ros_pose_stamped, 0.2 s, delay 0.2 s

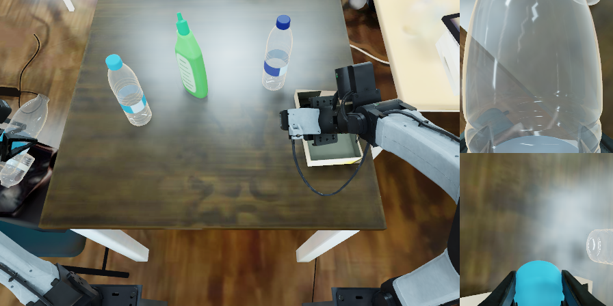R 392 -141 94, 40 51 -76, 85 11 52, 32. L 371 513 69, 48 -57 -67, -71 -70 9, 60. Camera -3 7 749, 43 1 -90, 1 -100 -1
right_pose: {position: {x: 0.3923, y: -0.1407, z: 0.0938}, orientation: {x: 0.569, y: 0.745, z: 0.347, w: 0.003}}
right_gripper: {position: 0.0315}
left_pose: {position: {x: 0.3709, y: 0.5128, z: 0.0688}, orientation: {x: 0.849, y: -0.335, z: 0.357, w: 0.196}}
left_gripper: {position: 0.0597}

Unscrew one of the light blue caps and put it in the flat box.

right_pose: {position: {x: 0.4110, y: -0.1996, z: 0.0894}, orientation: {x: 0.623, y: 0.743, z: 0.241, w: 0.027}}
right_gripper: {position: 0.0208}
left_pose: {position: {x: 0.3739, y: 0.5661, z: 0.0354}, orientation: {x: 0.868, y: -0.219, z: 0.382, w: 0.229}}
left_gripper: {position: 0.0497}
